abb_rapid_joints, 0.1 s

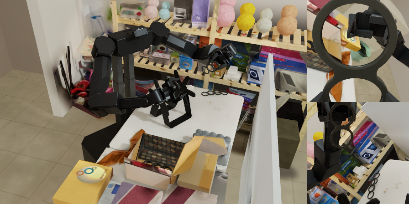R joints -56 31 53 -85 -119 20 47, 597 -13 406, 2 100 -1, 70 -2 -72, 83. L joints 56 -42 -28 82 120 -6 -81, 608 199 461, 7 -95 -29, -64 -27 72, 50. Torso joints 80. Base. Camera 1570 -962 1233, -65 51 -56, 62 79 0
T_ROB_R: MoveAbsJ [-55.6,30.9,52.6,-84.6,-118.8,20.1,46.6], vmax, fine, tool0;
T_ROB_R: g_MoveTo 83.3;
T_ROB_L: MoveAbsJ [56.2,-42.1,-27.8,82.1,119.6,-5.9,-81.0], vmax, fine, tool0;
T_ROB_L: g_MoveTo 49.9;
Set_torso [80.0];
Set_base [0.0,0.0,0.0];

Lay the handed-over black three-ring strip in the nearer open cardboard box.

T_ROB_R: MoveAbsJ [-53.7,25.4,51.5,-82.6,-118.0,23.3,42.9], vmax, fine, tool0;
T_ROB_R: g_MoveTo 84.3;
T_ROB_L: MoveAbsJ [57.7,-35.2,-29.1,79.3,118.2,-9.1,-79.3], vmax, fine, tool0;
T_ROB_L: g_MoveTo 39.2;
